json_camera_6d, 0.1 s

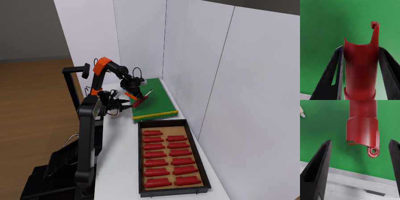R -140 24 1088, 89 -9 44, 42 54 -73, 57. L -48 -16 1104, 57 49 66, 40 53 -75, 36. Camera 781, 0 -81 -59
{"right": {"position": [-0.140, 0.024, 1.088], "rotation": [0.170, -0.835, -0.523, 0.416, 0.542, -0.730], "gripper": 0.057}, "left": {"position": [-0.048, -0.016, 1.104], "rotation": [0.716, -0.690, -0.106, 0.400, 0.530, -0.748], "gripper": 0.036}}

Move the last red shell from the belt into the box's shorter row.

{"right": {"position": [-0.121, 0.028, 1.096], "rotation": [0.170, -0.840, -0.515, 0.420, 0.535, -0.733], "gripper": 0.058}, "left": {"position": [-0.048, -0.018, 1.105], "rotation": [0.714, -0.692, -0.107, 0.401, 0.529, -0.748], "gripper": 0.000}}
